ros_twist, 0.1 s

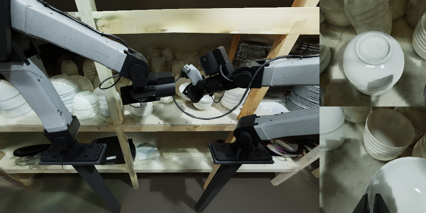R 200 -120 151, 65 46 -61, 69 -69 21, 7. L 190 72 146, 80 14 -58, 19 -98 2, 97. Camera -256 -4 427, 79 -1 -61, -1 -100 1

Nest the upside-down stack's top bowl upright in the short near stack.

right_twist: {linear: {x: 0.042, y: -0.061, z: 0.046}, angular: {x: 0.19, y: -0.17, z: -0.03}}
right_gripper: {position: 0.000}
left_twist: {linear: {x: 0.039, y: -0.007, z: -0.019}, angular: {x: -0.03, y: -0.01, z: 0.07}}
left_gripper: {position: 0.098}
